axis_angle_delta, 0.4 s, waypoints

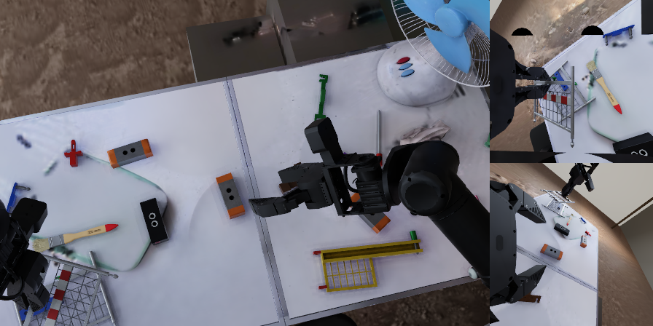R 414 -104 125, 34 66 -67, 45 -74 -50, 107. L 357 379 101, -23 25 -94, -56 -83 -9, 10. Camera 150 21 1112, 32 -11 -94, -33 -94 0

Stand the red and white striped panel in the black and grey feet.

right position: -1.4 1.1 -3.0; rotation: -0.62 -0.19 0.77 9.5; gripper: 10.7
left position: 2.2 -3.1 5.4; rotation: -0.16 -0.69 -0.70 17.3; gripper: 0.0
